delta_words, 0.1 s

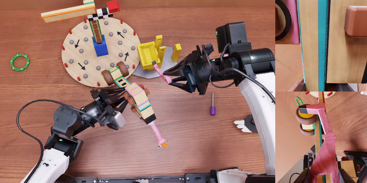R 101 601 249, -80 60 9, 44 68 -58, 28. L -24 646 216, 84 0 54, 37 73 -58, 27. Camera 895, 1 95 33, 100 -1 0

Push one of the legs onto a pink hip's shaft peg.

R left 28 up 17 near 9 tipnear 6 ccw 1 tipleft 4 close 28 L right 0 tipaway 0 close 27
